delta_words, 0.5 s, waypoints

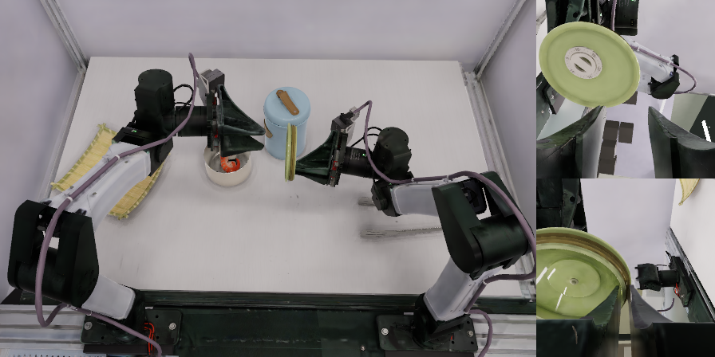R 54 748 461, -97 1 22, 1 100 -3, 4. L -25 648 471, 98 12 14, 11 -99 4, 37. Camera 945, 0 87 50, 100 0 0

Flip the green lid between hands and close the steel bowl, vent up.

R tipaway 0 close 4 L right 46 up 4 near 3 tipaway 1 cw 2 open 1
